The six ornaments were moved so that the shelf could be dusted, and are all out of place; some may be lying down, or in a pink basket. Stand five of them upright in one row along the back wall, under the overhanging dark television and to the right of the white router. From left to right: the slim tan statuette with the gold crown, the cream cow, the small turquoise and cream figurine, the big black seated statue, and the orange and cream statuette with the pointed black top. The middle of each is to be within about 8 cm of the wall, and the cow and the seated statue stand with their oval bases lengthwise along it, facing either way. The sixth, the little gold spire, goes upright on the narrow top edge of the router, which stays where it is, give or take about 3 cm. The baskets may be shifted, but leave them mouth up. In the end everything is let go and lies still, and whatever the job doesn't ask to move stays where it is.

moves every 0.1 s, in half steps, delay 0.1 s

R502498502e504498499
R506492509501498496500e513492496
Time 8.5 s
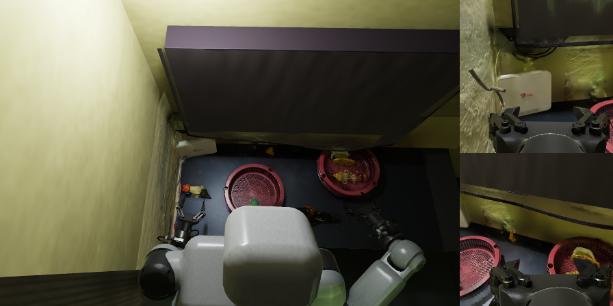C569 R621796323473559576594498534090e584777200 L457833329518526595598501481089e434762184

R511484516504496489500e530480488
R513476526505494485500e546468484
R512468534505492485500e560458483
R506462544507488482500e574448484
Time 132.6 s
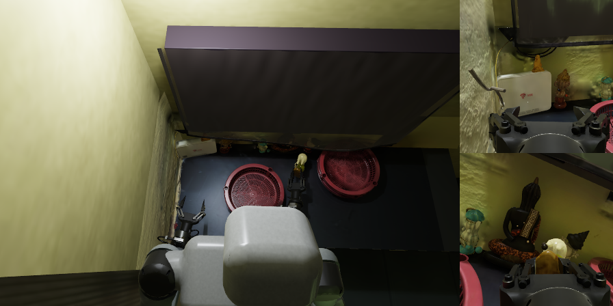C569 R582855371514516598592462493037e582789223 L457833329518526595598501481089e434762184

R492510501504496501490
R492512501505498503490
R492508501
R492504501e512500510
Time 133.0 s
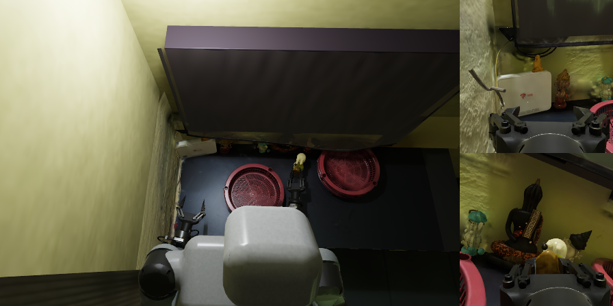C569 R581856371513513598593463493037e584790225 L457833329518526595598501481089e434762184

R492500501e516498507
R494500501
hold
hold
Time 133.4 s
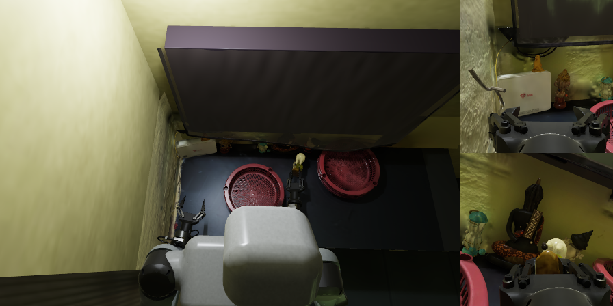C569 R581856372513513598593464493037e585790226 L457833329518526595598501481089e434762184

hold
R496506501
R498508500
R498508500
R496508501
R496508501e510500510
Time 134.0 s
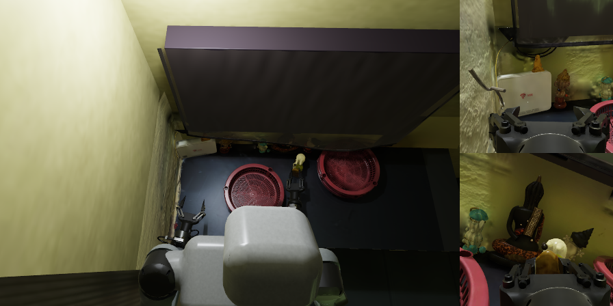C569 R581858371513513598593464493037e585790227 L457833329518526595598501481089e434762184

R496508501e512498512
R496508501
R498508502
R498508500
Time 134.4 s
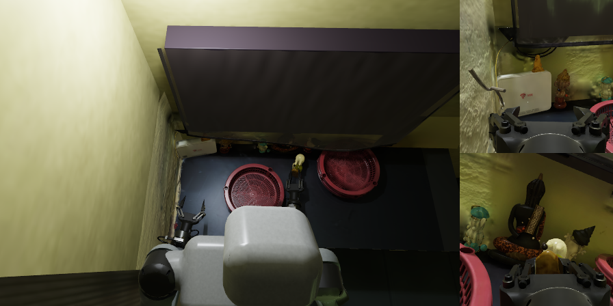C569 R581860371513513598593464493037e586790229 L457833329518526595598501481089e434762184

R498508500
R496510501
R496508501
R500500500
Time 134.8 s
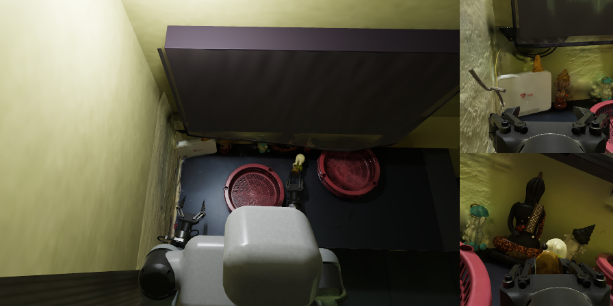C569 R581861372513512598593464493037e586790230 L457833329518526595598501481089e434762184

R500500500
hold
hold
hold
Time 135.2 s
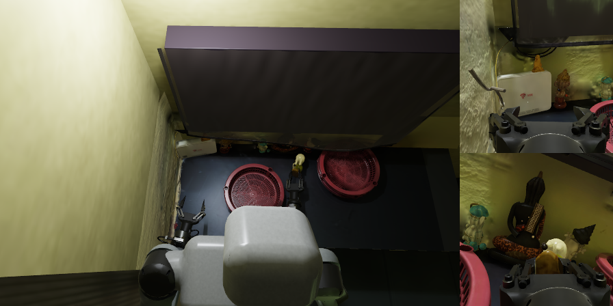C569 R581861372513513598593464493037e586790230 L457833329518526595598501481089e434762184

R497502486
R498504476500498500490
R498508468498496500490
R500512465494496499490
R501514463492498499490
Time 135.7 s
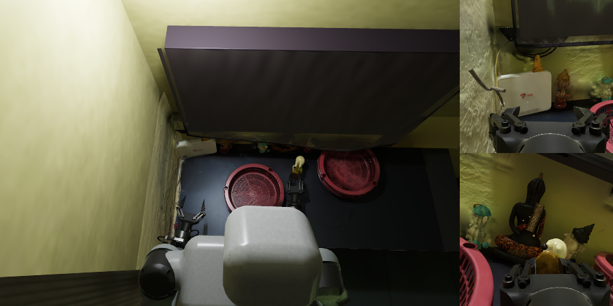C569 R581861368511513599593464494037e587789227 L457833329518526595598501481089e434762184

R503516463490498500490e526482477
R505522462488498500490e531482478
R505526460486498499490
R505532458484498499490
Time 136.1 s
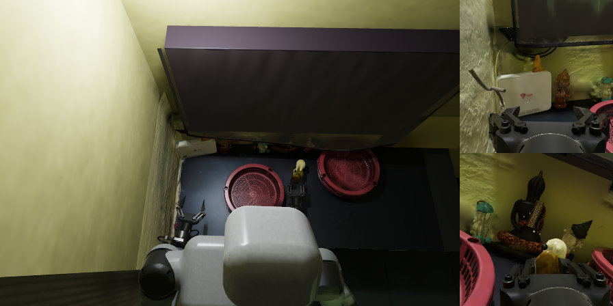C569 R582861364510517598593464497037e592786223 L457833329518526595598501481089e434762184

R506538456482498499490
R510544455480500500490
R512552453478500500490
R513560449475502498490
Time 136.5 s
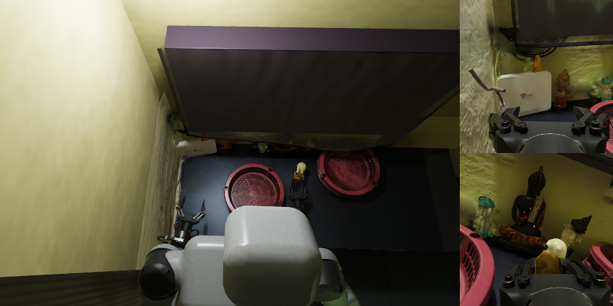C569 R583861360509523597594465500037e595784220 L457833329518526595598501481089e434762184

R514568445471502497490
R516576442469502497490
R519584438467502496490
R500500500500500500490
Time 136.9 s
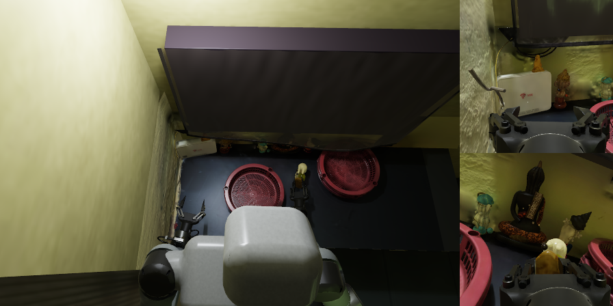C569 R584861360510530595593464502037e597782218 L457833329518526595598501481089e434762184

R500500500500500500490
R495508497
R496504501
R498504498
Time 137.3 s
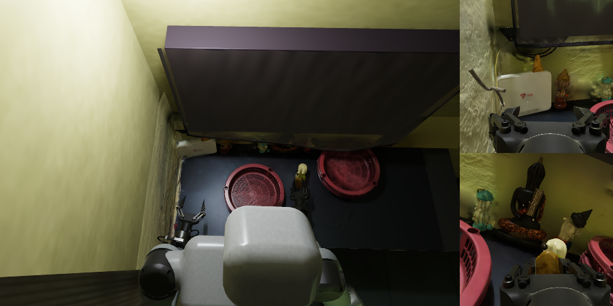C569 R584861360510531595593464502037e597782218 L457833329518526595598501481089e434762184

R497504496
R497504496
R497504496498500500508
R497504496
R497504496
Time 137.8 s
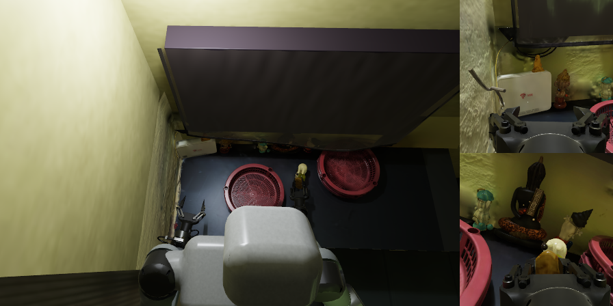C569 R584861360510531594593464502037e597782218 L457833329518526595598501481089e434762184

R497504496
R498504498
R500504498
R500504498
R498504498
R498504498
R500504498
R500504498
R498504498
R498504498
R500504498
R500504498
R498504498
R498504498
R500504498
R500504498
R498504498
R498504498
R500504498
R500504498
R498504498
R498504498
R500504498
R500504498
R498504498
R500504498
R500504498
R499504494502498500500
R498506490
R498508488
R499510486502498500500
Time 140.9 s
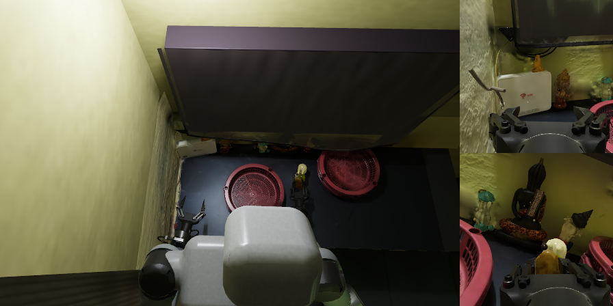C569 R584861359509530595593464502037e597782218 L457833329518526595598501481089e434762184

R500510488
R499510486
R499510484500500500500
R499510482502498500500
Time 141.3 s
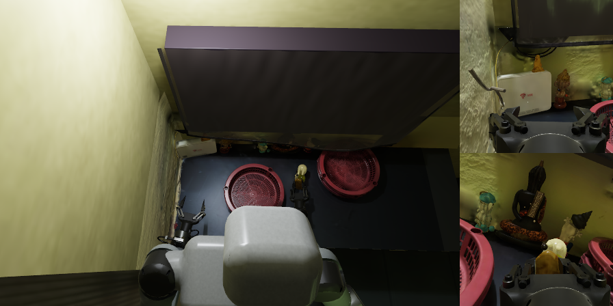C569 R584861358509528596593465502037e597781217 L457833329518526595598501481089e434762184

R499510482
R501510484
R501510484500500500500
R501510484
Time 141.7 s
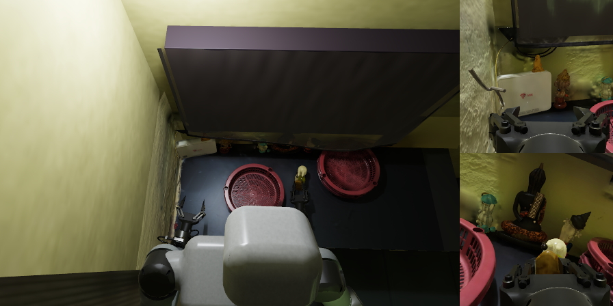C569 R584861356508526596594465502037e597781216 L457833329518526595598501481089e434762184

R501512482500498500500
R499512482
R499512484
R501512484
